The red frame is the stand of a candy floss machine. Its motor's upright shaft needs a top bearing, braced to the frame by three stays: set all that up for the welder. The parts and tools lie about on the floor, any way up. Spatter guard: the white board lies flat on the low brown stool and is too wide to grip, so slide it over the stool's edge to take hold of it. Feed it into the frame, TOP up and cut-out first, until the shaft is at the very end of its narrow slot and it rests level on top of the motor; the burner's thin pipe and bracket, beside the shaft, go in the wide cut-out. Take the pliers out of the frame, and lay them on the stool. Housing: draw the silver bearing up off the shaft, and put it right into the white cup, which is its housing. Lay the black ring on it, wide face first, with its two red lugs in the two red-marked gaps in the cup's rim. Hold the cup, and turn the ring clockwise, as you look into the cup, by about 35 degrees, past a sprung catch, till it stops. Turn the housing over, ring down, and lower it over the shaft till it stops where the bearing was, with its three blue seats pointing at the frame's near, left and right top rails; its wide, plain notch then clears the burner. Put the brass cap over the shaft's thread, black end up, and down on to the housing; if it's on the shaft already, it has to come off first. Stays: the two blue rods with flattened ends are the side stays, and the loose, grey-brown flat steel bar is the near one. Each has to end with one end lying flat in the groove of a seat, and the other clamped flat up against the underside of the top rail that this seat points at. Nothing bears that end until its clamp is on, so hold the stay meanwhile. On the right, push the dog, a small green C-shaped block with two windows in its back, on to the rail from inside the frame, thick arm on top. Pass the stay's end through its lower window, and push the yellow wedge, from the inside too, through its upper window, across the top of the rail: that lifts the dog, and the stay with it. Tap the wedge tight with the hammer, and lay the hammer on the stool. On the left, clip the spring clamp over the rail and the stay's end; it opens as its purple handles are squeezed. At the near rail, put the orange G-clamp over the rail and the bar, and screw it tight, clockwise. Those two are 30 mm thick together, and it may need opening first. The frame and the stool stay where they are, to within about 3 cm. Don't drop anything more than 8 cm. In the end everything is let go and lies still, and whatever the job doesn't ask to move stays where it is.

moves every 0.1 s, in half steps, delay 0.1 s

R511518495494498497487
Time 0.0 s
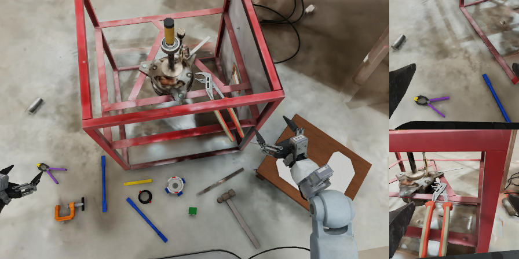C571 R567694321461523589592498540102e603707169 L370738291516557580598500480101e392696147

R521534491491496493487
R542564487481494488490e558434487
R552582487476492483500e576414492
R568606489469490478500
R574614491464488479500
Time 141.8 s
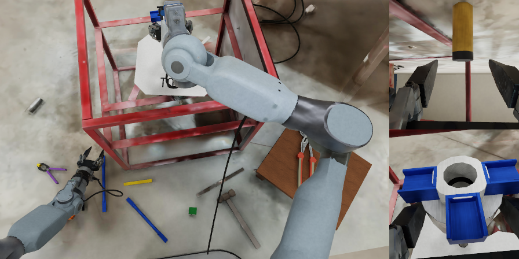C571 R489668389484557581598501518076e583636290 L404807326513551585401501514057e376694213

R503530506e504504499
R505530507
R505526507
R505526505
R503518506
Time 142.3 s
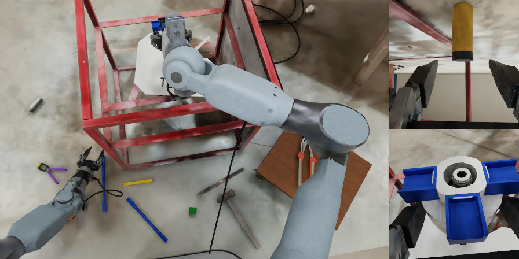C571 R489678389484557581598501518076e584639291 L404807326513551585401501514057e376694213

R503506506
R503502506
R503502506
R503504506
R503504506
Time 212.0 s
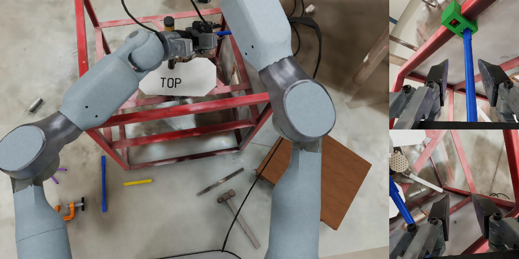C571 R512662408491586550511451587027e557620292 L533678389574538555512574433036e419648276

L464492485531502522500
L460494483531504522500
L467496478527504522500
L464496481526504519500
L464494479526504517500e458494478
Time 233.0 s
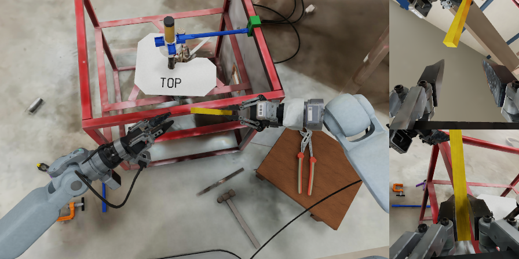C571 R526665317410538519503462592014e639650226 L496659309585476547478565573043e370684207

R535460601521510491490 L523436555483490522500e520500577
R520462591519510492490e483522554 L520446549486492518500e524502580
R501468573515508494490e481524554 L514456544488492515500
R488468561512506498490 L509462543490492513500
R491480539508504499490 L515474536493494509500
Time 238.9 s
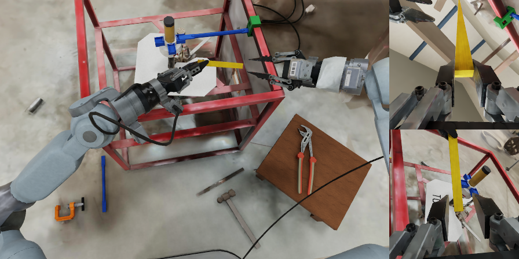C571 R542647338416541536507443582028e637652234 L516646339580508559453571553019e389682249

hold
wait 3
R484510486496500498520
R467518472493500495520
R442534448487498490514 L494500501494506499490
R428544432483498488500 L488500502490512499490
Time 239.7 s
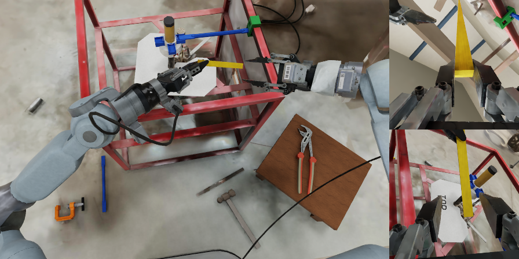C571 R539649336417543535507445583044e637652234 L516646339580508559453571553019e389682249

R416556417483498488500 L472490511482518498490
R415564408483498488500 L466486512472524498490
R418576405481500490500 L465474518466518498490
R423584407481502490500 L471470518462510499490
R434600415483502492500 L486468518462506501490e500418530
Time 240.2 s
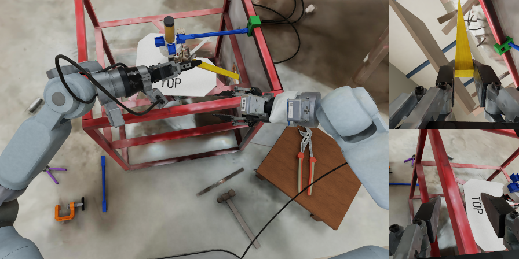C571 R519664315422556528504460591048e637652233 L512645338590519538465584540019e388673252

R439608424485502494500 L493468519461504503490e506414533
R453624440485506494500 L494472533459500507490
R460632448484510496500 L498472544459496505490
R473640458484512498500 L506476559461488503490
R481640463484512498500 L513482568463482503490
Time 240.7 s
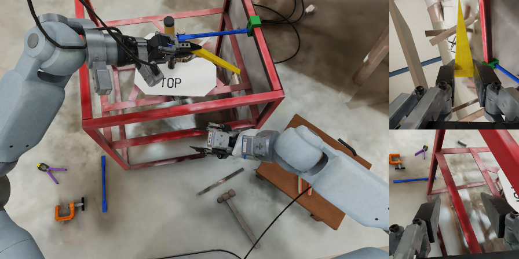C571 R507691302427562528510470595048e637653232 L511638343590534526463593506019e393655261

R492640469486514500500e499526496 L530498579469474502490
R498640469488514502500e499528494 L541510588478466499490
R508640467488516502500 L546538593492464497490e550520531
R517640466488518502500 L548556597504462497490e545542524
R529638461488520502500 L541576590515470492490
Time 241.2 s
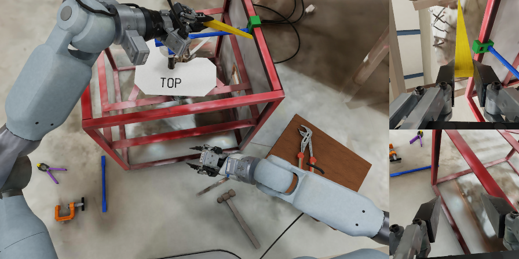C571 R506724297430563533525478594048e637658230 L520641366581539544467592480019e406651270

R537634460488520502500 L536584581523478493490
R544624457490520501500 L521592569521484495490
R550616458490520501500 L517588559521488495490
R553606452490518501500 L505580541514492498490
R560604453490518501500 L501580524506496499490
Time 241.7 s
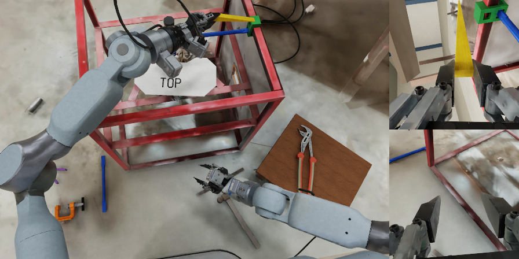C571 R516753290435563541542485589048e638660228 L526659385573523564475597494019e412664272

R565600450490520501500 L501560510
R573602449490522499500 L499552504
R578602440490522499500 L500528500
R583604436488522498500 L498510502
R590604431488524496500e499524480
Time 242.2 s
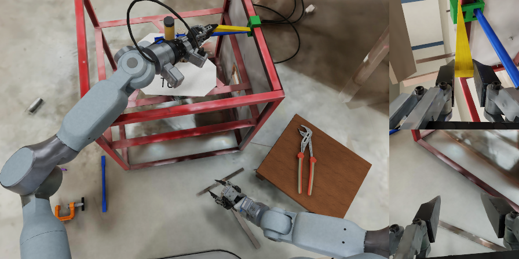C571 R533775279442565549559491580048e638662225 L527671387573522565476597495019e413671270

R591602433488526496500e499530478
R590600429488526496500
R590596431488526496500
R575586433489522494500
R564574442491518495500
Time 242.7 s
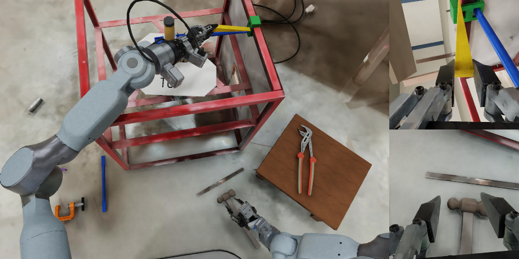C571 R554798265456570556576496565048e637670222 L527671387573521565476597495019e413671270

R546560458494514497500
R539556465494512497500
R521546480496510498500
R509538491498506498500
R502526496
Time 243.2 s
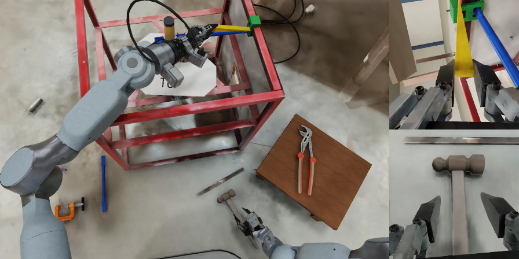C571 R563811258463573557582497557048e635677220 L527671387573521565476597495019e413671270

R504520497e496514485
R502512496e500506486
R501504496 Le496490501
R499502496 Le496490501
R499502496
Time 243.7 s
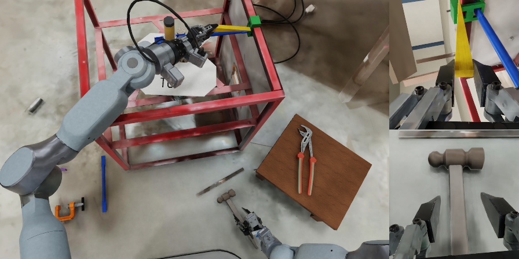C571 R564815258464574558583497555048e634680218 L527671387573521565476597495019e413670271

R499502496
R499502496
R499502496
R499500496
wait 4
Le492472503
Le483442506
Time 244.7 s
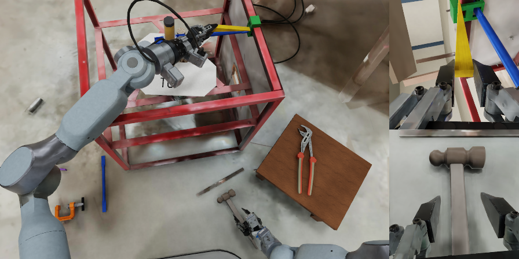C571 R564815257464574557583497556048e634680218 L527671387573521565477597495019e412668271

Le483428506
L500504500e489426505
L500506500e495426505
L498506500e499426504
L496504501e504426502
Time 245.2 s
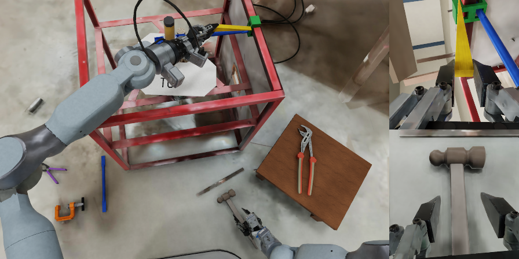C571 R564815257464574557583497556048e634680218 L527671387573520565478597495019e409651272

L498504500e510426501
L502504498e514434502
L502506498
L502504498
L504504497
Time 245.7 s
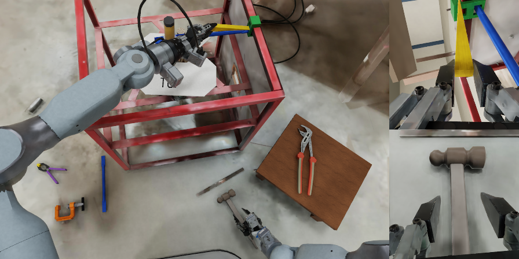C571 R564815257464574557583497556048e634680218 L526671387572521566476597495019e411637272

L504502497
L506500497
L506500497
L506502497
L504502497
L504502497
L504502497
L504500497
L504500499
L504502499
L504502499
L504500499
L504500499
L504502499
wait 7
L499500506
L498502512
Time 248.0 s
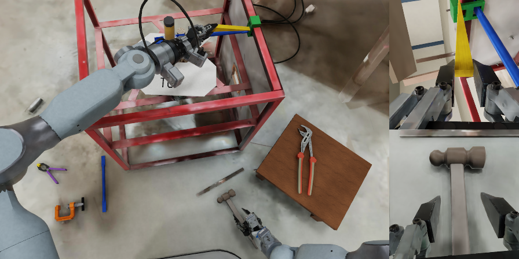C571 R564815257464574557583497556048e634680218 L527671387573521565476597495019e411637272

L496504514500502500490
L496504512
L494504515
L496504516500502500490
L496504516
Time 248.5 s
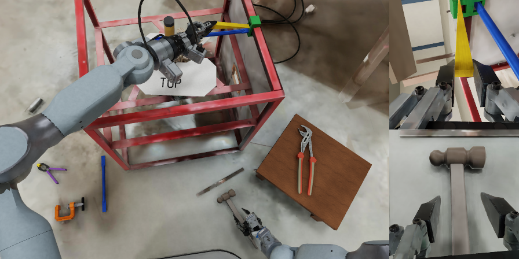C571 R564815257464574557583497556048e634680218 L526672390574521564476597496019e413638273

L494504515500502500490
L496504514
L496506516
L496506516500502502490
L498504512
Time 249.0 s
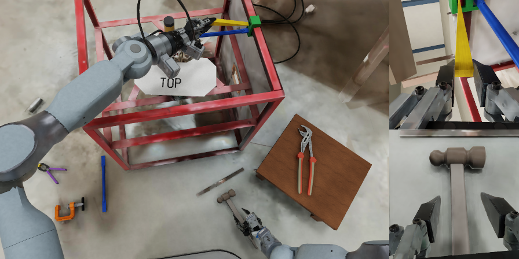C571 R564815257464574557583497556048e634680218 L526672394575521562476597496019e416639274

L501502508
L508504503e504514502
L512504502e505516505
L509500505
L507498505
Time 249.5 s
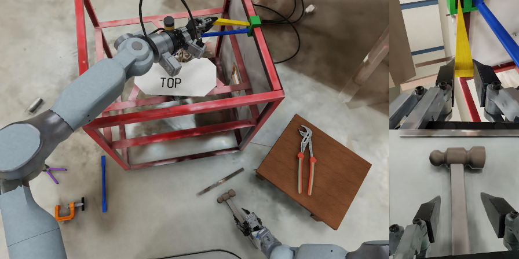C571 R564815257464574557583497556048e634680218 L527673395575522562475597496019e417641275

L507502505
L510504503499500496490
L512506502499500494490
L508506501
L508506501501500496490
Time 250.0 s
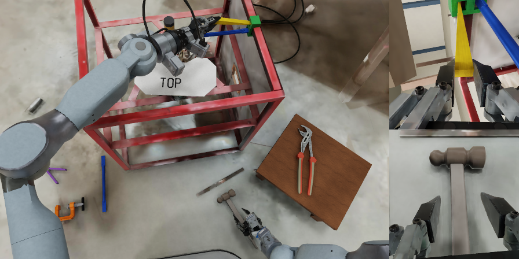C571 R564815257464574557583497556048e634680218 L530674396576520562477597496019e420643276

L510506503501500494490
L508508501
L508506501501500494490e502526502
L510506501501500492490e504530502
L510508501501500492490
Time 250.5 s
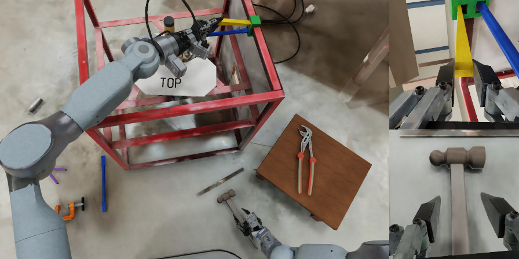C571 R564815257464574557583497556048e634680218 L532674396577517562480598497019e421646277

L504504502
hold
hold
hold
hold
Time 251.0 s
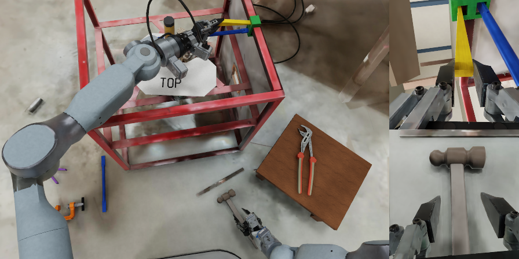C571 R564815257464574557583497556048e634680218 L533676396577514562484599497019e422649277

L510504501501498496490
L518508502499498492490
L526510499499500492490
L524508503501500494490
L524504503
L520502505
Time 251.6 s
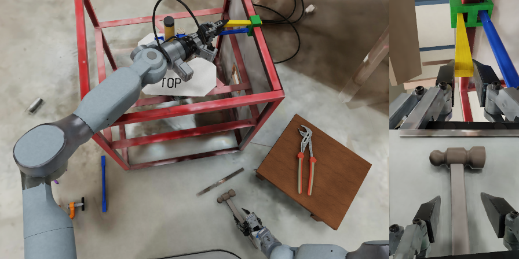C571 R564815257464574557583497556048e634680218 L537677397577510563489599498019e425652278

L518500502
L516500502
L516500502
L516500502e512516502
L512500502e508516501
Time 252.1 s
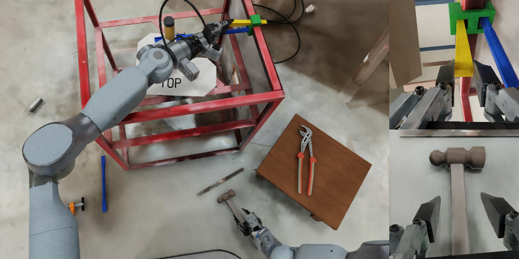C571 R564815257464574557583497556048e634680218 L541677398577510563489599498019e429653279

L506500501
hold
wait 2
L508500499500500498490
L514500498
L512500498
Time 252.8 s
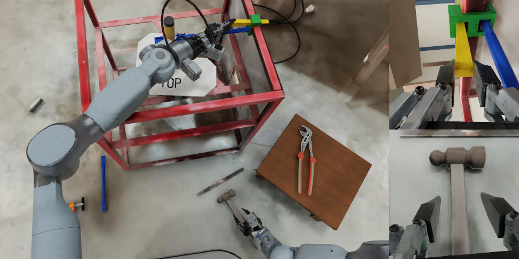C571 R564815257464574557583497556048e634680218 L542677398577510563489599498019e430655279

L512498500
L512498500
L510500499
L510500499
L514498500
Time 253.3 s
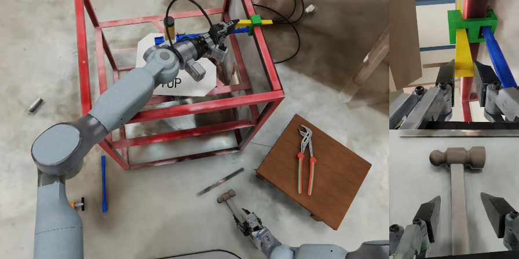C571 R564815257464574557583497556048e634680218 L546678398577509563490599498019e432656280

L512498500
L516500498
L500500500
L500500500
hold
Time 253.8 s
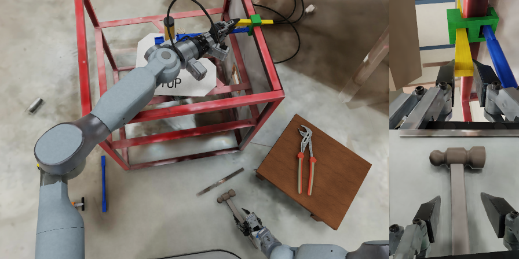C571 R564815257464574557583497556048e634680218 L546678399577509563490599498019e433656280

hold
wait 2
L502500498500500500514
L502500498500500500512
L484490486500500500510
L467484472
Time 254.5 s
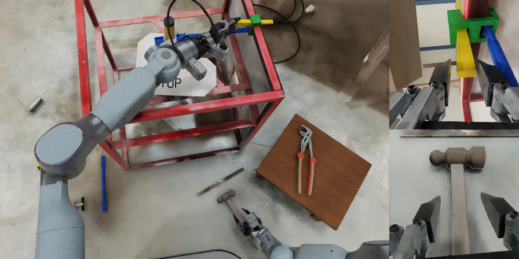C571 R564815257464574557583497556048e634680218 L546678398577509563490599498028e432655279

L460468469
L468458466
L474444466
L471440472
L484460484
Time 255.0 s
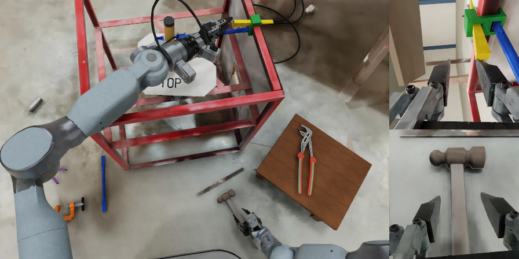C571 R564815257464574557583497556048e634680218 L537669391577509563490599497029e420651276

L495484493
L501504496
L498504500
L496502501
L496502501
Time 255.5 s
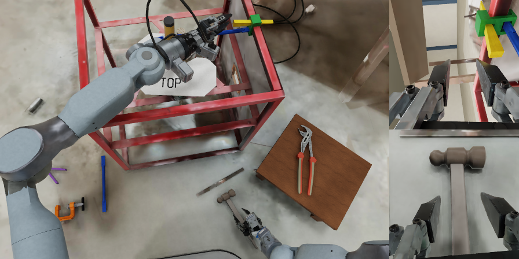C571 R564815257464574557583497556048e634680218 L536665390577509563490599498029e417649275

L496504501
L496504501
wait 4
R495510507498502500500
R490520513
R483530524500504500500
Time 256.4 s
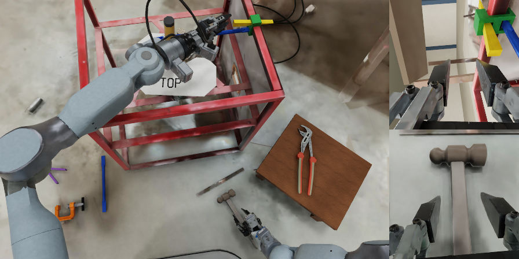C571 R563816257465574557583498555048e633681218 L536665390577509563490599498029e417649275

R484538532
R484536532
R490532531
R495524524
R498518518
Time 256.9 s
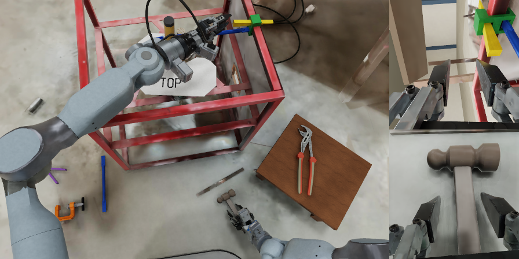C571 R559824263465574557584498554048e630689218 L536665390577509563490599498029e417649275

R500512512
R501508510
R501504508
R501502506
R501502504
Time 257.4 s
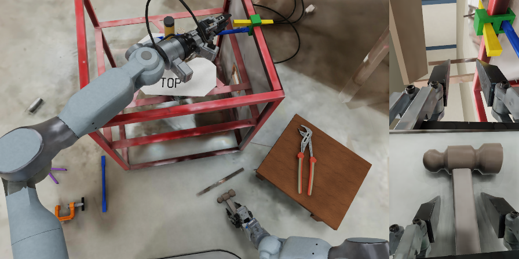C571 R558826265465574557584498554048e628691218 L536665390577509563490599498029e417649275

R501502504
hold
hold
hold
hold
R500500500500502500460
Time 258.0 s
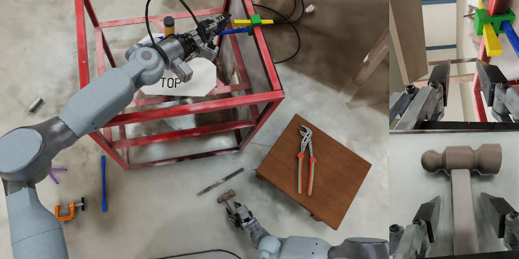C571 R558826265466574557584497554048e628692218 L536665390577509563490599498029e417649275

R500500500500502500460
R500500500500500500463
R498500498500500500479
R500500498500500500479
R500500498500500500478
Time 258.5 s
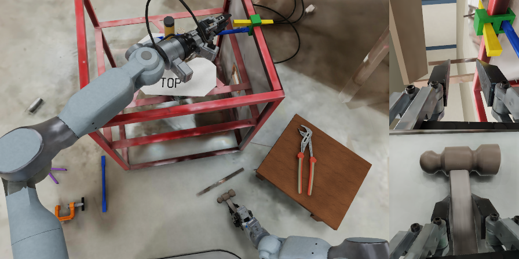C571 R558826266466574558585497553023e629691218 L536665390577509563490599498029e417649275

R498474498
R498450498
R494432501
R488428502
R488454500
R490480503
